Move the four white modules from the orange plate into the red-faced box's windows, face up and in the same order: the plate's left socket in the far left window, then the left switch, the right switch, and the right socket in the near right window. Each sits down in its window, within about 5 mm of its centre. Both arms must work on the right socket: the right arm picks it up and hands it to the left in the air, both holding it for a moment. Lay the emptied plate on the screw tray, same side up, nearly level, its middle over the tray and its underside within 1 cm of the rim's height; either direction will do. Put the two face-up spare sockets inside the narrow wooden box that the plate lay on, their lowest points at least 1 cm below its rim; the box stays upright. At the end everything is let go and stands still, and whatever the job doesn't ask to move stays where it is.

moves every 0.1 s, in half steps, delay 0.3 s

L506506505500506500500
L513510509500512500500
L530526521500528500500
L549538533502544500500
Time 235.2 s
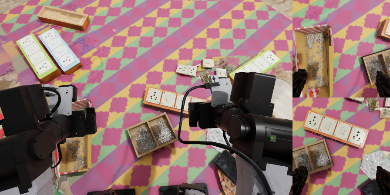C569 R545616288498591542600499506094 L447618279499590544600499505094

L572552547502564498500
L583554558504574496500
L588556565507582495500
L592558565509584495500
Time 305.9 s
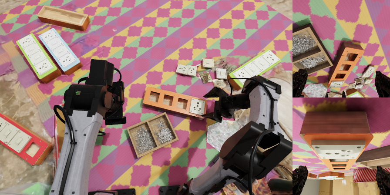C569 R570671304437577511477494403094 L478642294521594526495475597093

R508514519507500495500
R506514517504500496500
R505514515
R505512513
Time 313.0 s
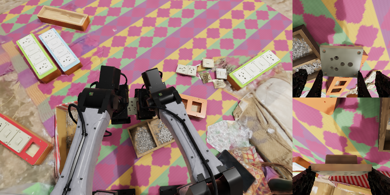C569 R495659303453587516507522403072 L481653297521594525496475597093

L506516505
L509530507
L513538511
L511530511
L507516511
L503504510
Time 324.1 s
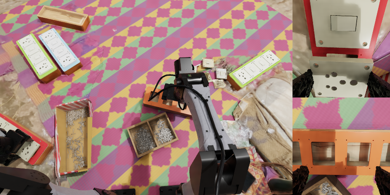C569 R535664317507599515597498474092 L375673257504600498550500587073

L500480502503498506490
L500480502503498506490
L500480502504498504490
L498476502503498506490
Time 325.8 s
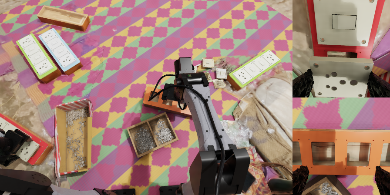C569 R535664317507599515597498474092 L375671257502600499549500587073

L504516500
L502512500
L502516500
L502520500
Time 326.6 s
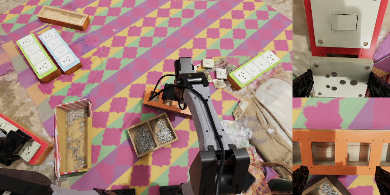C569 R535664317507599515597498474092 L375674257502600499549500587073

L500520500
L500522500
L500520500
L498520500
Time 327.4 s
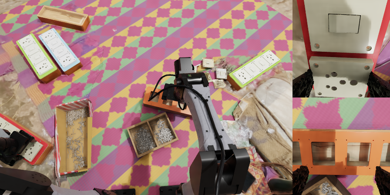C569 R535664317507599515597498474092 L375678257501600499549500587073

L500512500
L502512500
L502512498
L502512498
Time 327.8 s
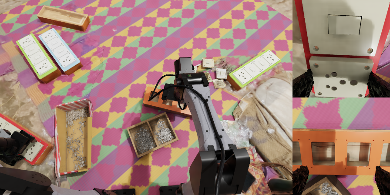C569 R535664317507599515597498474092 L375678257501600500549500587073

L502512498
L502510498
L502508500
L502506500
L502506500
L502504500
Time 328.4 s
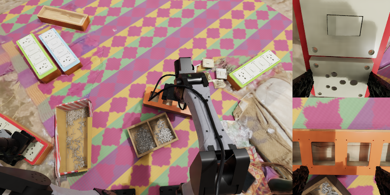C569 R535664317507599515597498474092 L375679257502600499549500587073

L502504500
L500500500
hold
hold
hold
R500500500500500500471 L500500500500500500514
R500500500500500500471 L500500500500500500512
R500500500500500500484 L500498500500500500509
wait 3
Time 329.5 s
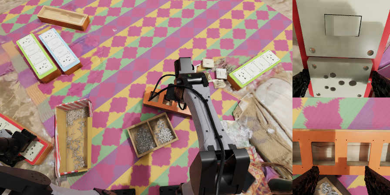C569 R535664317507599515597498474063 L375680257503600500549499587084

R500506500
R500512500
R500532502 L498488498
R501546506 L498478498
R501554510 L498450500500500502500
R500554516 L498422500502500504500
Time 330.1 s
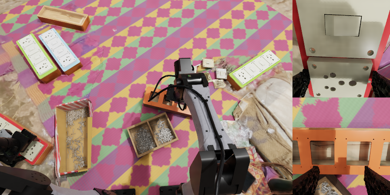C569 R535665316507599514597497474062 L375680257503600500549499587084

R500546520 L498400500505500513500
R500540520 L502390498507500515500
R500532518 L509390495508500517500
R501526514 L504380498510500521500
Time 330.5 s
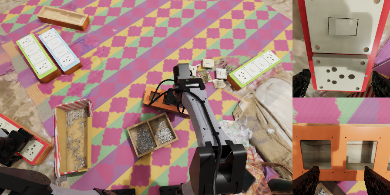C569 R536672315507599513597497474062 L374675258502600500549499587084

R501520514 L502388498510500523500
R501518512 L502402498510500521500
R501516510 L504422498508500517500
R501516508 L504432498507500515500
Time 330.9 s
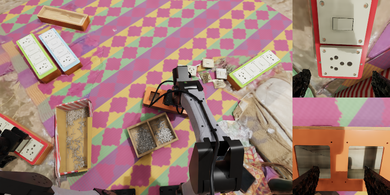C569 R536675315507599514597497474062 L374666257498600502549499587084

R501514506 L502436500507500513500
R501514506 L500438500507500515500
R501514506 L500440500507500515500
R501512506 L500444500507500513500
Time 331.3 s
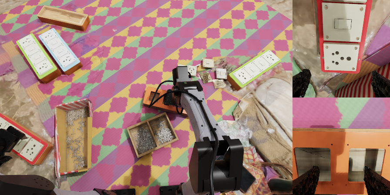C569 R536676316507599515597497474062 L375662257496600503549500587084

R500510504 L502444500507500513500
R500506504 L500444500507500513500
L500448500507500513500
L500462502505500509500
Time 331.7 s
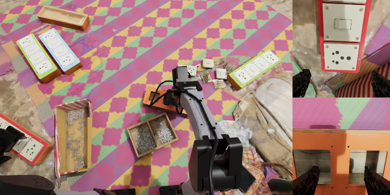C569 R536677316507599515597497474062 L375661257495600503549500587084

L500484500
L500504500
L502510500
L500510502
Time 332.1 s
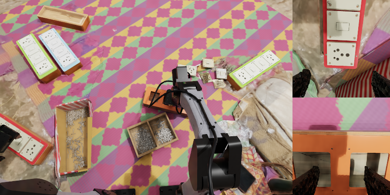C569 R536678317507599515597497474062 L374654257489599506549500587084

L500510502
L500510502
L500510502
L500510502
L500510502
L500510502
L500508502
L500508500
L500508502
L500508502
L500508500
L500506500
L500504500
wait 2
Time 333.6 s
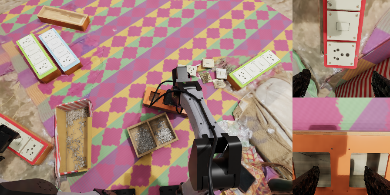C569 R536678317507599515597497474062 L374654257490599506549500587084

R500500500500500500460
R500500500500500500460
R500500500500500500472
R502498500500500498491
R502500500500500498491
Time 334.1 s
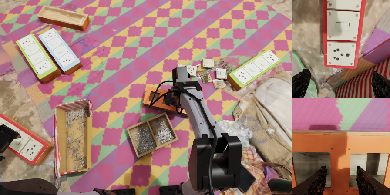C569 R535678317506599515597498474024 L375654257490599506549500587084

R502500500500500498492
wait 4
R502490500
R502482500
R498456496
R494430495
R465430465502486500490
R440440434504470500490
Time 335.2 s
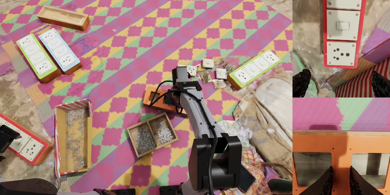C569 R535678317506599515597498474023 L375654257490599506549500587084

R419456402502460500490
R414470387502454500490
R418482390502454500490
R420488394502456502490
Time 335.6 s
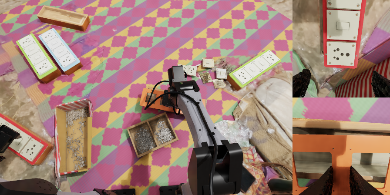C569 R529672312505599516598497482023 L375654257490599506549500587084

R419488402504456504490
R417486404506458505490
R415488403505458507490
R415490403505458507490
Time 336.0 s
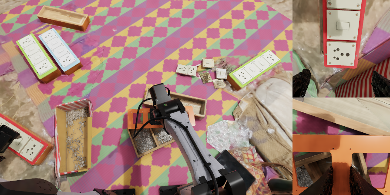C569 R512672292503599514599496510023 L375654257490599506549500587084

R437506426505470507490
R457520450505482507490
R480526480505496507490
R486520499507502509490
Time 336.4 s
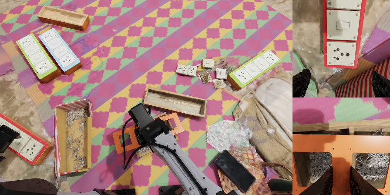C569 R499673277500599514594496533023 L375654257490599506549500587084

R487512507509504509490
R489512507507504509490
R491508505505504507490
R494506503503504506490
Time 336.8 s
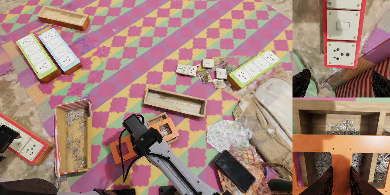C569 R496678272499599514592496539023 L375654257490599506549500587084

R494504503503504506490
R496504502502504504490
R496502500
R496502500
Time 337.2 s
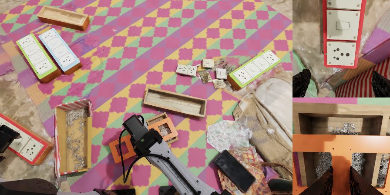C569 R496679272497599515592496539023 L375654257490599506549500587084

R496502500
R496502500
R496502500
hold
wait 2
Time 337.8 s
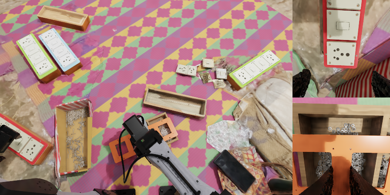C569 R496679272497599515592497538023 L375654257490599506549500587084

R498502502502500502538
R498502502502500502538
R498500500502500502523
hold
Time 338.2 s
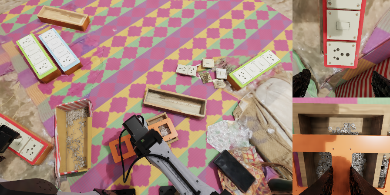C569 R496679272497599515593497538030 L375654257490599506549500587084

hold
R500496498
R500486496
R503476494
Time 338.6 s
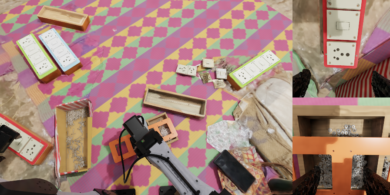C569 R496680273496599516593498537060 L375654257490599506549500587084

R507446493
R509416493
R531410537506508501500
R553420579510516497500
R580450612511522493500
R588470627509522489500
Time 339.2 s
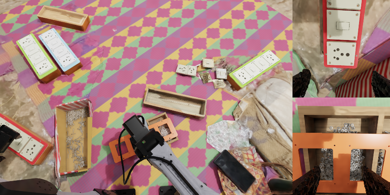C569 R496674273495598517593498537060 L375654257490599506549500587084

R588486635509518485500
R585486643513518487500
R584480647517518488500
R584476657521518488500
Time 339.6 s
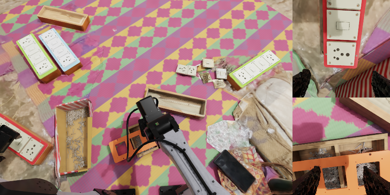C569 R508667292499597523598496520060 L375654257490599506549500587084

R583474663523518488500
R583476663521520488500
R587478661521522488500
R589478661521522488500
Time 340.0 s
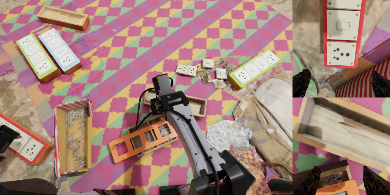C569 R519667310505596527599492508060 L375654257490599506549500587084

R592480657521524488500
R594482656519524488500
R591486641517524488500
R589492623513524487500
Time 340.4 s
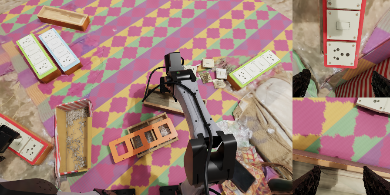C569 R530665335512593534599490494060 L375654257490599506549500587084

R574518583505522490500
R561542556501518492500
R544554524495514493500
R533554511495510493500
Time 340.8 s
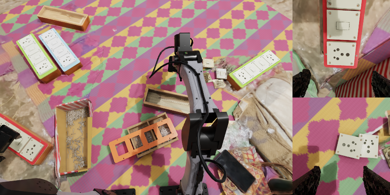C569 R542662361520587545597488481060 L375654257490599506549500587084

R529534511501508494500
R527520511502506496500
R525516510502506496500
R525514508502506496500
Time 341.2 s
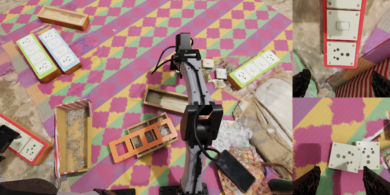C569 R545670363522589541597486478060 L375654257490599506549500587084

R525514508502506496500
R525514508502506496500
R526512506502506496500
R526512506502506496500
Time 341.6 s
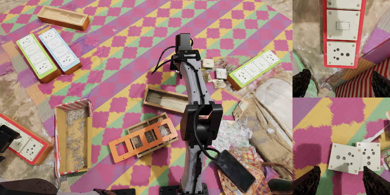C569 R545671363522588541597486478060 L375654257490599506549500587084

R524512504500506496500
R518510504
R508508503
R502504502
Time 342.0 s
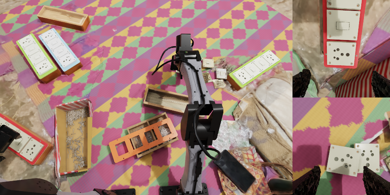C569 R546671364523588542596486477060 L375654257490599506549500587084

R498498504
R498492504
R498492504
R498492504
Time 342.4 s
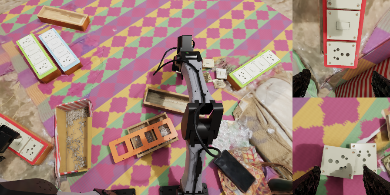C569 R548673364525588540596484475060 L375654257490599506549500587084

R498492504
R498494504
R498494504
R498494502
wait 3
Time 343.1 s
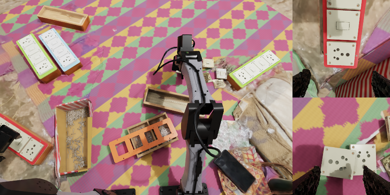C569 R548673364525588541596484475060 L375654257490599506549500587084

R500502504506508501520
R503504506514516501520
R507516509516522502510
R510532505516524502500
R504530504514516501500
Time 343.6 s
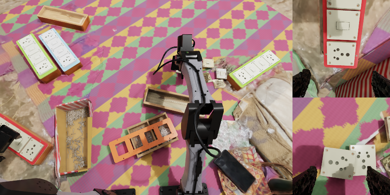C569 R549672365526587543595485472079 L375654257490599506549500587084

R500534504510510501500
R498528502508504499500
R496524502506502499500
R494524497
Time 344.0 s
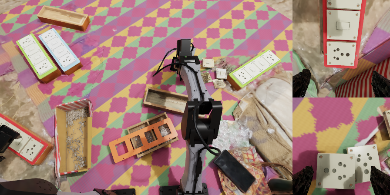C569 R550678365529585544592487463079 L375654257490599506549500587084

R494520495
R493518493
R493520489
R493520489
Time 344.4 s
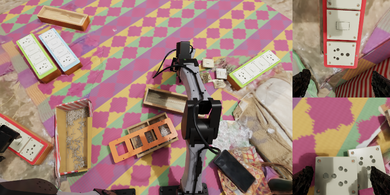C569 R551680366530583547591489461079 L375654257490599506549500587084

R493520489
R493518489
R493520487
R493516489
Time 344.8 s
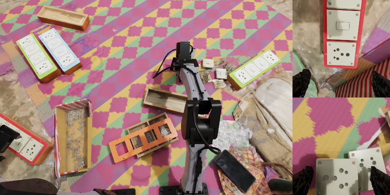C569 R551680367530583547591489461079 L375654257490599506549500587084

R495508493
R494504495
R494504495
R494504495
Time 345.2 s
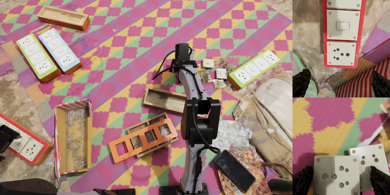C569 R551682366531583546591488461079 L375654257490599506549500587084

R494502495
R494502495
R494502495
R496502496
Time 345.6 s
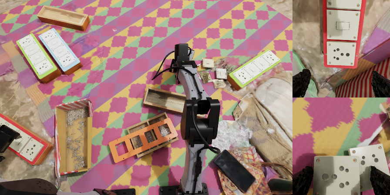C569 R551682366532582547591487461079 L375654257490599506549500587084

R496502496498498504470
R496502496498498504470
R494504495498498504483
R503506492496500502491
R503504492496500502491
R503504492496500500491
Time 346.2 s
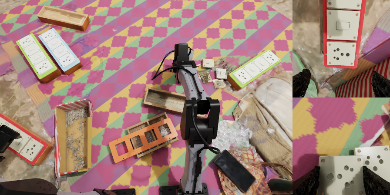C569 R550681366531582548591488461058 L375654257490599506549500587084

R503504492
R503504492
R503504492
R501504494
R500502496
R500502496
R500502496
R500502496
R500492496
R500482496
R500454496
R500424496
R493390485
R488354483504500500490
R468350455510498503490
R450346437518496506490
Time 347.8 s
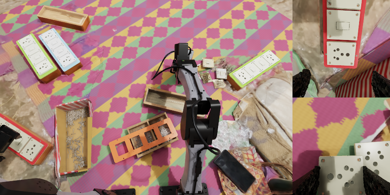C569 R549681363528587541592487464058 L375654257490599506549500587084

R430366413519492508490
R417396406517490510490
R418420408515492509490
R422432408513494511490
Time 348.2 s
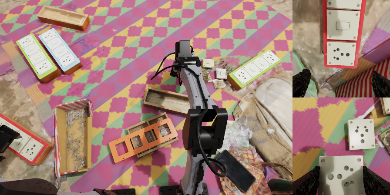C569 R545670351525590536593488466058 L375654257490599506549500587084

R429442419515494511490
R435448427515494511490
R454474459517498508490
R469498489520502506490
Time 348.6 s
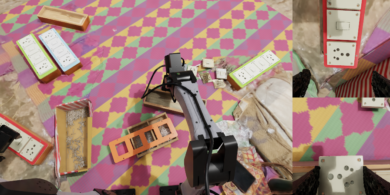C569 R532664329517593534596492473058 L375654257490599506549500587084

R484508519522504504490
R488502541528506503490
R486478559534504503490
R486470563534502503490
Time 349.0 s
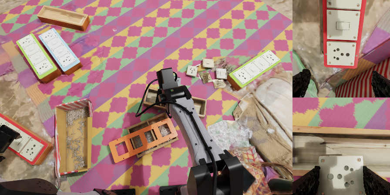C569 R526669313513595528597493476058 L375654257490599506549500587084

R488464561532502501490
R491464557530502501490
R491462553528502501490
R491462551526502500490
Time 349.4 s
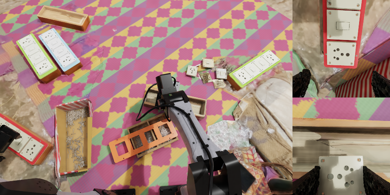C569 R525672314513595530597494476058 L375654257490599506549500587084

R491460551526502500490
R491460551526502500490
R493462548524502500490
R496464542520502500490
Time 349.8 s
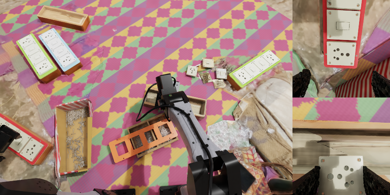C569 R525672314513594531597495475058 L375654257490599506549500587084

R501468534516502500490
R502472526512502499490
R500482516508502499490
R501492506
